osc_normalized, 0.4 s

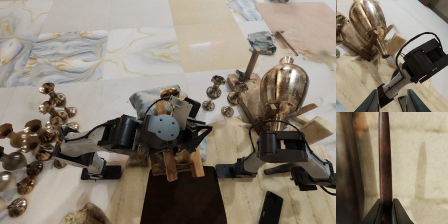R -49 -622 71, 12 -27 -96, -99 -7 -10, 11. L 32 -100 495, 39 -87 -30, -70 -49 52, 26. Camera -183 14 942, 51 -1 -86, -1 -100 1

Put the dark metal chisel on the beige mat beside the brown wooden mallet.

[-0.020, 0.008, -0.216, 0.004, 0.008, -0.015, 1.00, 0.000, 0.000, 0.000, 0.000, 0.000, 0.000, 0.48]
